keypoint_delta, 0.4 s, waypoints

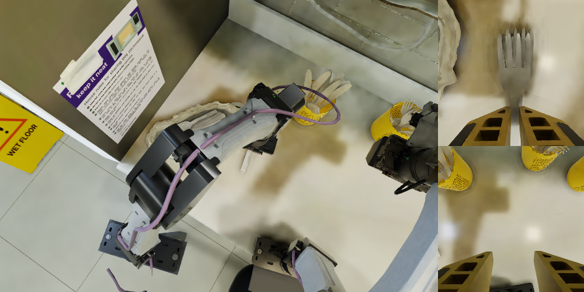R 341 532 126, 14 94 30, 89 1 -46, 38. L 96 724 214, -3 100 2, 94 4 -33, 6. Camera 760, 1 96 28, 100 -1 0

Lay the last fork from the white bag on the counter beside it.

R499500499497499503505499499 L503504500494500502505500499
